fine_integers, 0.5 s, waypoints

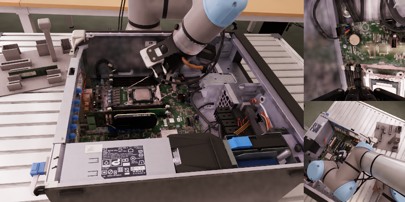R 275 4 59, -36 -32 -88, 93 -11 -34, 0. Camera 771 -91 474, -68 13 -72, 12 99 7
27455,427,5898,-21972,-20786,7756,0

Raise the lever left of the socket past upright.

27768,-1396,8524,-22001,-20790,7765,0
